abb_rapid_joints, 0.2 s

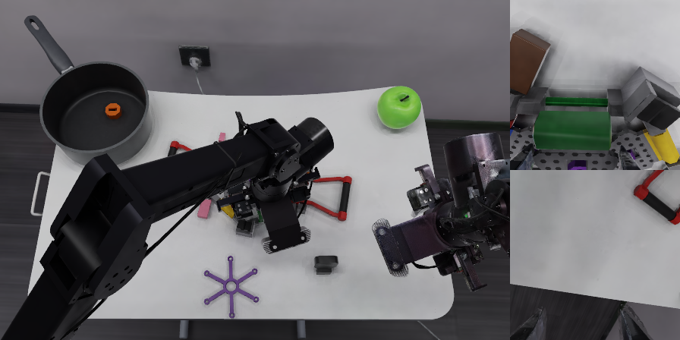R joints 7 71 49 -54 -1 -103, 241 -276 154, 20 4 -98, 92 34 20, 48. L joints -49 138 110 -57 -9 113, 333 -45 40, 12 3 -99, -31 95 0, 51. Camera 19 -13 841, 42 -2 -91, 0 -100 2
T_ROB_R: MoveAbsJ [7.0,70.7,48.8,-54.2,-0.9,-103.4], vmax, fine, tool0;
T_ROB_R: g_MoveTo 47.7;
T_ROB_L: MoveAbsJ [-49.2,138.3,110.3,-57.3,-9.3,113.2], vmax, fine, tool0;
T_ROB_L: g_MoveTo 51.4;

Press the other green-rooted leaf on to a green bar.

T_ROB_R: g_MoveTo 47.5;
T_ROB_L: MoveAbsJ [-49.3,138.7,109.9,-56.5,-9.1,113.3], vmax, fine, tool0;
T_ROB_L: g_MoveTo 10.8;
